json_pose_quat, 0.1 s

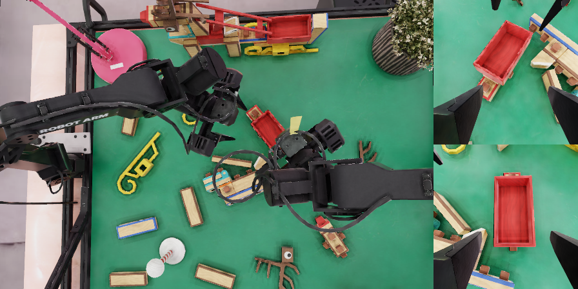R 44 -72 108, 40 33 -86, 61 -79 -2, 69. L 94 33 120, -24 -59 -77, -93 37 1, 64. Camera 13 -20 822, 5 13 -99, 0 -99 -13
{"right": {"position": [0.044, -0.072, 0.108], "rotation": [0.096, -0.912, -0.310, -0.250], "gripper": 0.069}, "left": {"position": [0.094, 0.033, 0.120], "rotation": [0.282, 0.528, -0.778, 0.187], "gripper": 0.064}}

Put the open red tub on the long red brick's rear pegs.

{"right": {"position": [0.049, -0.066, 0.092], "rotation": [0.086, -0.915, -0.312, -0.240], "gripper": 0.070}, "left": {"gripper": 0.065}}
